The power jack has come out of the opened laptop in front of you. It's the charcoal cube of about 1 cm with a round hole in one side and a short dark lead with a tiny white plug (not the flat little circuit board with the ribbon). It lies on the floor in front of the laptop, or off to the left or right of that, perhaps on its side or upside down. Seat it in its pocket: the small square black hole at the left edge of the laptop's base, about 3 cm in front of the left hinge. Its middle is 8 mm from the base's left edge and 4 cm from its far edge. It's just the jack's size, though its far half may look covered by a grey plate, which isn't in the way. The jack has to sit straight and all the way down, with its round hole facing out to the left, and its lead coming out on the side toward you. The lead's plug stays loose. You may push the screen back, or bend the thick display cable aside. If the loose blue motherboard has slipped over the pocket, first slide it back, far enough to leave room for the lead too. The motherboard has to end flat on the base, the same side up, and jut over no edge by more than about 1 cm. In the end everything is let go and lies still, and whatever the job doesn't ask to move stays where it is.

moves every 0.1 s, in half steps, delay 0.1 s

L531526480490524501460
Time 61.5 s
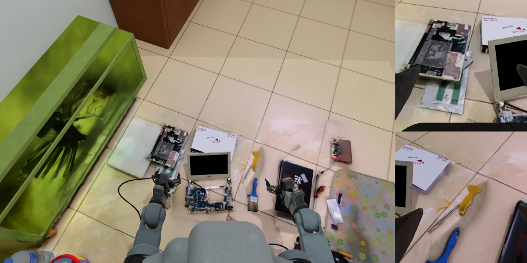C565 R596826340479558579597501524101e613760192 L463824348513556582599501484102e436773198

L561552460480548503460
L567566451477556510460
L571566451479556511463
L569566451481556513475e406482585
L569568451481556515487e419484600
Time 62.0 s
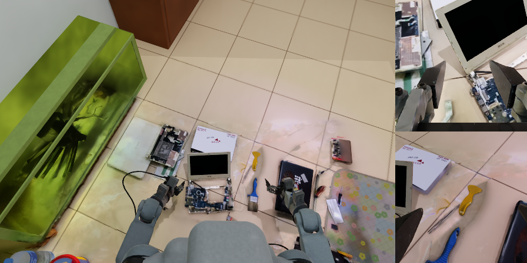C565 R596826340479558579597501524101e613760192 L481838336542571556580500440040e418770211

L569568451481558517500
L569566453483558519500
L567566453487556521500
L569566453489556521500
L569566451492558523500
